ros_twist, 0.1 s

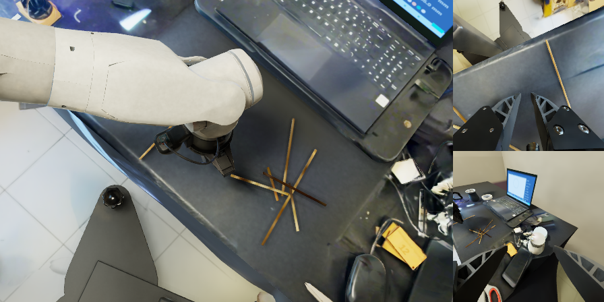R 250 -417 250, 76 26 -60, 35 -94 3, 82. L 362 90 48, -1 2 -100, 70 71 1, 19. Camera 138 50 862, 27 1 -96, 32 -94 8

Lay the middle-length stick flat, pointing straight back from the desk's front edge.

right_twist: {linear: {x: 0.000, y: 0.000, z: 0.000}, angular: {x: 0.00, y: 0.00, z: 0.00}}
right_gripper: {position: 0.082}
left_twist: {linear: {x: 0.003, y: -0.253, z: 0.010}, angular: {x: 0.07, y: -0.01, z: -1.23}}
left_gripper: {position: 0.019}
